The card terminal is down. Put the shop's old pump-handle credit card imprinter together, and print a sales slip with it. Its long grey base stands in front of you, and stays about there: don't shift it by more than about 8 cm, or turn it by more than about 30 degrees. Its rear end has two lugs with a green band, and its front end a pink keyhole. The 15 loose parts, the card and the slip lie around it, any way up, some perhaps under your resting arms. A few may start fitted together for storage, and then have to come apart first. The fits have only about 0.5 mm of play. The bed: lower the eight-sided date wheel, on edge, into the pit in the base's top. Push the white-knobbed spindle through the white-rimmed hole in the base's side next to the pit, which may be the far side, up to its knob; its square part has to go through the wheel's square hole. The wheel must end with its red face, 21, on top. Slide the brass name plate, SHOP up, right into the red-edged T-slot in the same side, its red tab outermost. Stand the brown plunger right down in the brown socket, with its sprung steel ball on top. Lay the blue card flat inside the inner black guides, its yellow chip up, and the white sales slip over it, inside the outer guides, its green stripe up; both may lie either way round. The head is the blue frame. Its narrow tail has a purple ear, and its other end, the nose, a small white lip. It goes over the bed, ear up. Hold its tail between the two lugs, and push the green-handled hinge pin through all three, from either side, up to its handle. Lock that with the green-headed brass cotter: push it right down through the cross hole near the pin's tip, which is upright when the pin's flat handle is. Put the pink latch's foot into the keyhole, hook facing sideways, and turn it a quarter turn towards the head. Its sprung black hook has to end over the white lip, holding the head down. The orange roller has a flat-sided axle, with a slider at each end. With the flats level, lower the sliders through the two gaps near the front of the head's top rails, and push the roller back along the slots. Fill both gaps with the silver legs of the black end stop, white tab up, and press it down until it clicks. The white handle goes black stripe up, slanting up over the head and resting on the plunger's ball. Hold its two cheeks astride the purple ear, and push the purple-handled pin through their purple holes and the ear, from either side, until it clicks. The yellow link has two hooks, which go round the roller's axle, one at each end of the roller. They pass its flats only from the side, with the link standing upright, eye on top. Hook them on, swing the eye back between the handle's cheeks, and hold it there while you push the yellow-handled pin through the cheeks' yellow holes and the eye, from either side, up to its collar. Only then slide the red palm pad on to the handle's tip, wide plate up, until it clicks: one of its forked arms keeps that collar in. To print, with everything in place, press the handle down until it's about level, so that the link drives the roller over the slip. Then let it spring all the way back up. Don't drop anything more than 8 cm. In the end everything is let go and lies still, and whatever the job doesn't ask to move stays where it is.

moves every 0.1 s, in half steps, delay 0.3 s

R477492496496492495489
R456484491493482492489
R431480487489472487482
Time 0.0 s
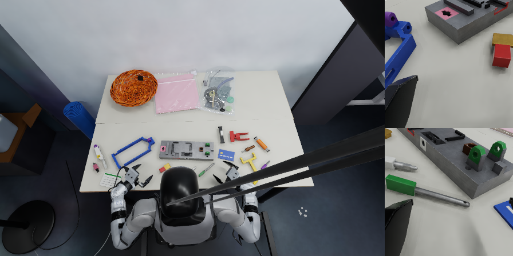C561 R528750331428523565563484576082e553726259 L437751330559536572576505435082e425727253

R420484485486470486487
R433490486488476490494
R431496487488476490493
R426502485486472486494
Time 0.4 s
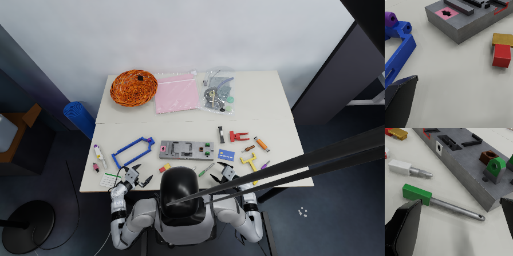C561 R517747329421532552550485585060e556725261 L437751330559536572576505435082e425727253

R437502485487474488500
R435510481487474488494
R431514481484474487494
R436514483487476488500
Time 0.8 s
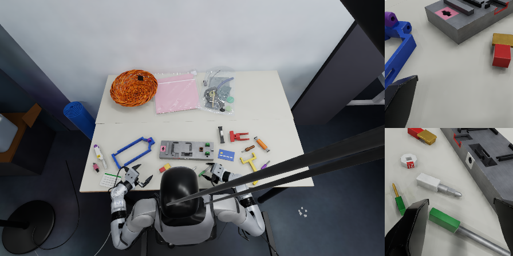C561 R507746327417540538537488592055e558725267 L437751330559536572576505435082e425727253

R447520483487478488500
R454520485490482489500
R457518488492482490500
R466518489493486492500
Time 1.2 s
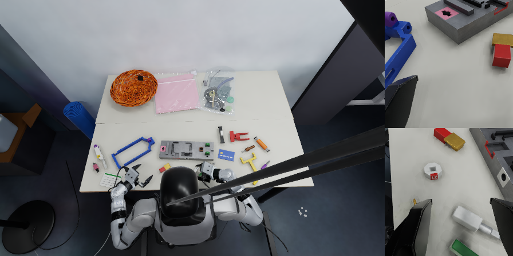C561 R495748325415548521521494598049e557727277 L437751330559536572576505435082e425727253

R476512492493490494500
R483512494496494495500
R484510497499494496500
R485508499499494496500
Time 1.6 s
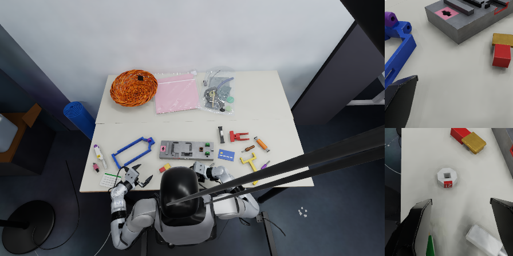C561 R489750324415551513514497599049e555729282 L437751330559536572576505435082e425727253

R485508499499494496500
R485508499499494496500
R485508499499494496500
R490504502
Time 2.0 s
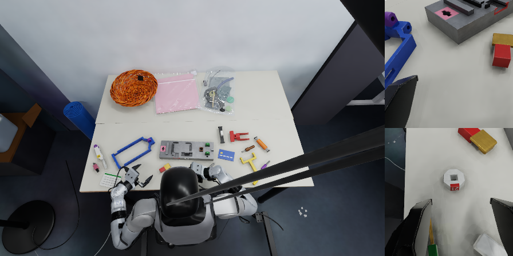C561 R487752323416553509510499599049e554730285 L437751330559536572576505435082e425727253

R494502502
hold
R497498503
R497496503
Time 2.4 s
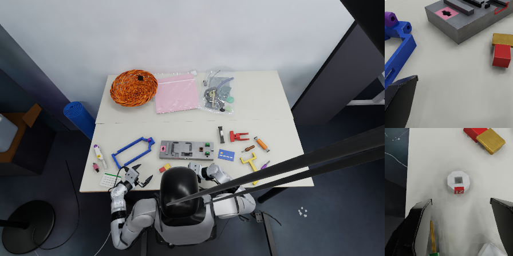C561 R485753323417555507508501600049e553730287 L437751330559536572576505435082e425727253

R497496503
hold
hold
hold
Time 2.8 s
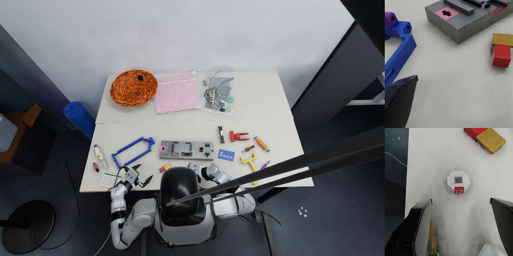C561 R485753323417555507508500600049e553730287 L437751330559536572576505435082e425727253

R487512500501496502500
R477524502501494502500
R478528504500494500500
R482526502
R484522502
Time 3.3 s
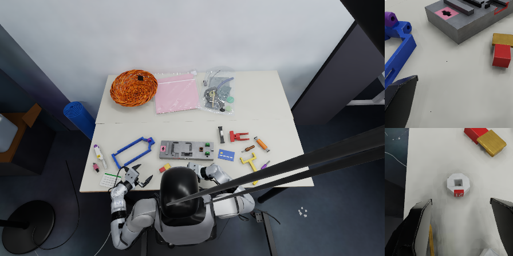C561 R483755323416554506506500600049e551731288 L437751330559536572576505435082e425727253

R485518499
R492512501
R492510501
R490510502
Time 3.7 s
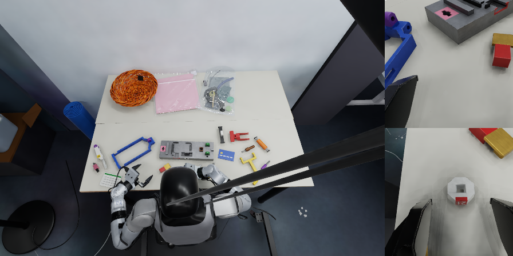C561 R480758323416554504504500600049e549732289 L437751330559536572576505435082e425727253

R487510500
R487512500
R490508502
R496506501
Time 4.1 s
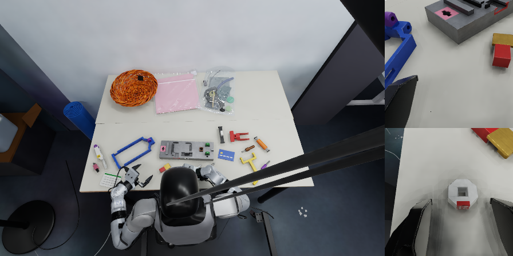C561 R478760323416554504505500600049e547733289 L437751330559536572576505435082e425727253

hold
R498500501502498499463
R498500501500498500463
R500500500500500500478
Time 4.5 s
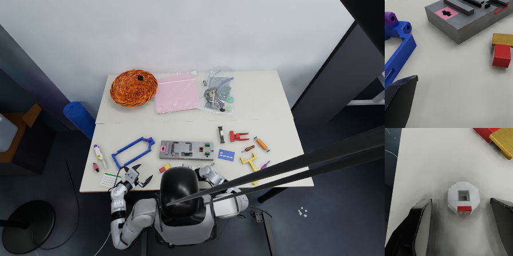C561 R477761323416555504504500600042e546733290 L437751330559536572576505435082e425727253

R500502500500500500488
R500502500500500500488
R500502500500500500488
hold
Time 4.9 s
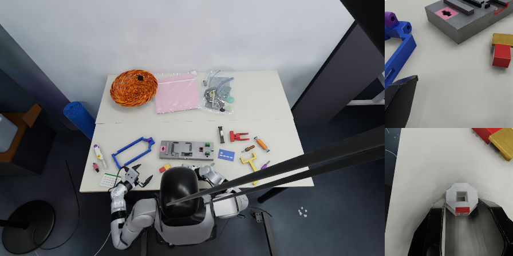C561 R477761323416555504504499600025e546733290 L437751330559536572576505435082e425727253

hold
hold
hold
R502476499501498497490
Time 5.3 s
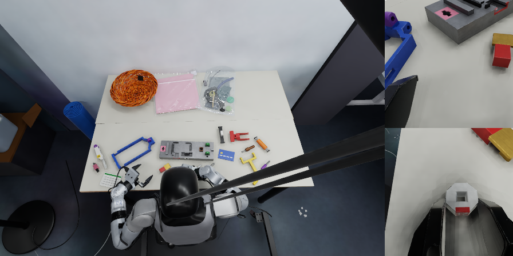C561 R477761323416555504504499600025e546733291 L437751330559536572576505435082e425727253

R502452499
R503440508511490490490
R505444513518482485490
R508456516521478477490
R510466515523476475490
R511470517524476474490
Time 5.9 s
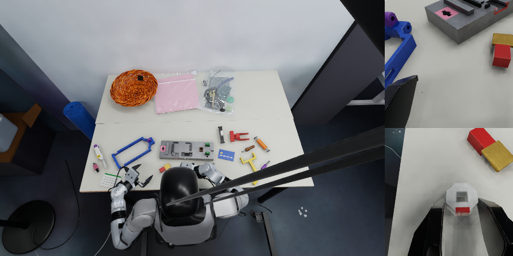C561 R477753325420560503499493600025e547730296 L437751330559536572576505435082e425727253

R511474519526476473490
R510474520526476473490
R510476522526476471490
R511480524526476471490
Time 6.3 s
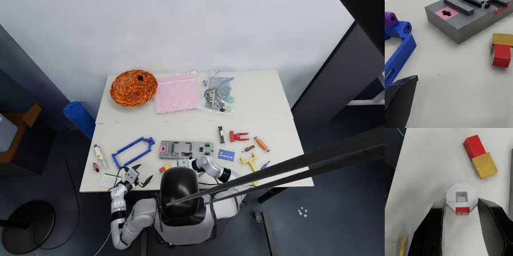C561 R478747328430571500480481596025e546723306 L437751330559536572576505435082e425727253

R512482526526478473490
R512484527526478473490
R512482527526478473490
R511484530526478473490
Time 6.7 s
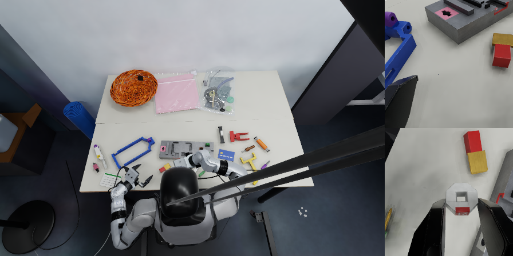C561 R479743331443582501461472588025e545715315 L437751330559536572576505435082e425727253

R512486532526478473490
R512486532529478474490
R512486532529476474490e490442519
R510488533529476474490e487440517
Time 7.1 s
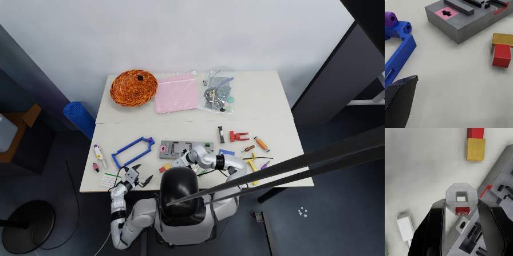C561 R481741334457590505443468575025e542706320 L437751330559536572576505435082e425727253

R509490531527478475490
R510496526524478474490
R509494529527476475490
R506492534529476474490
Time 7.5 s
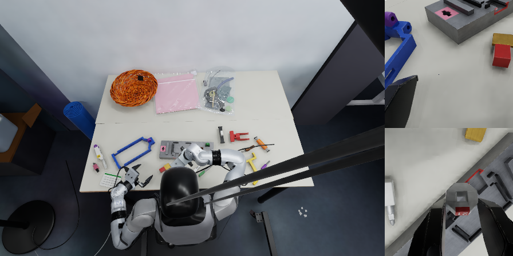C561 R483740338470594515426467559025e540698323 L437751330559536572576505435082e425727253

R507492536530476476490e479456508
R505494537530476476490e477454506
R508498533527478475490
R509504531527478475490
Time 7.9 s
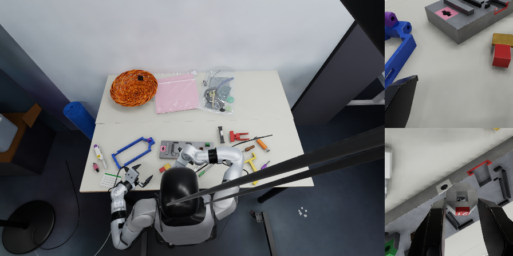C561 R484740341483595525413474541025e536693325 L437751330559536572576505435082e425727253

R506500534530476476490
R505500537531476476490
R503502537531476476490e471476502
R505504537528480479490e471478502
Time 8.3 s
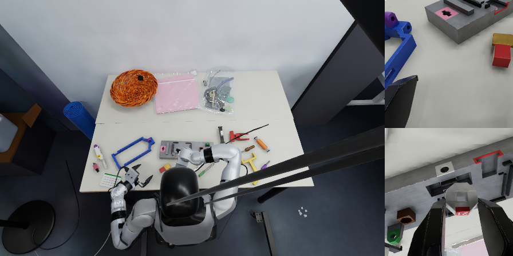C561 R486742345494592538403485521025e531687326 L437751330559536572576505435082e425727253

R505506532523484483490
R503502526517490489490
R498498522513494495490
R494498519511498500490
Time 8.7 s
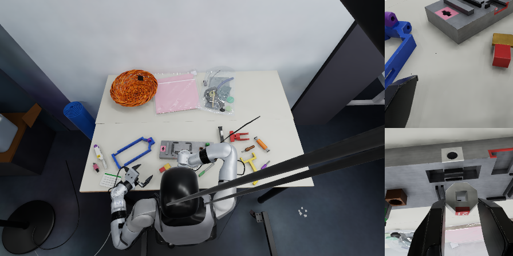C561 R487746348501587549400497506025e528686326 L437751330559536572576505435082e425727253

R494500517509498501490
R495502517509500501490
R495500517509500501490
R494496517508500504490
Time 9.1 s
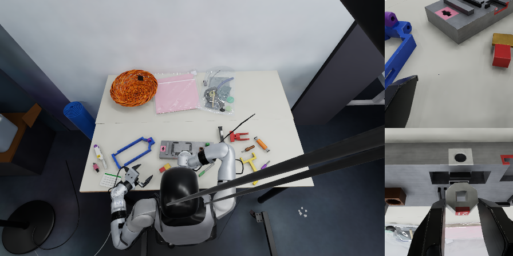C561 R488748349502586551400500503025e526687326 L437751330559536572576505435082e425727253

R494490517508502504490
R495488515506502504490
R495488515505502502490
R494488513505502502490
